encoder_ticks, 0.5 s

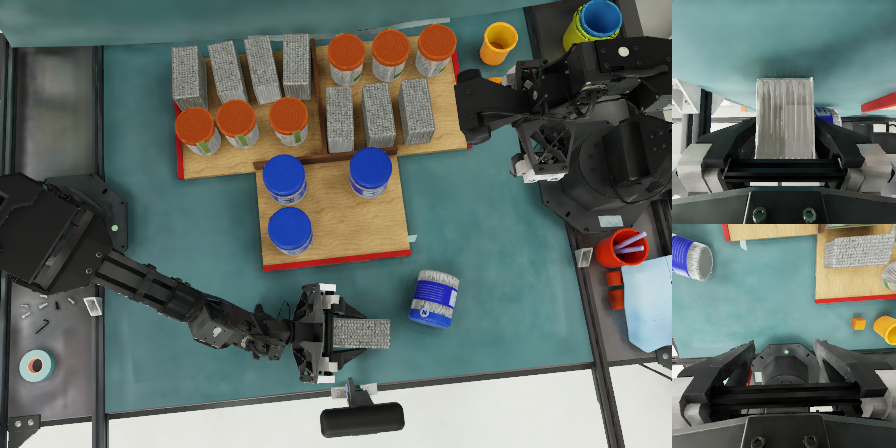R joints -2 -31 32 0 86 -1, 6 -258 228, 0 6 -100, 100 -2 0, 66. L joints -33 26 24 112 23 50, -229 -15 39, -9 -79 -61, 99 -12 0, 45. Camera -236 12 930, 21 -1 -98, -10 -99 -1
2026,1698,2407,2050,3027,2038,66,1669,2343,2315,3318,2307,2618,45

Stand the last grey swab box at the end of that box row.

2026,1698,2407,2050,3027,2038,67,1685,2249,2346,3202,2310,2584,24
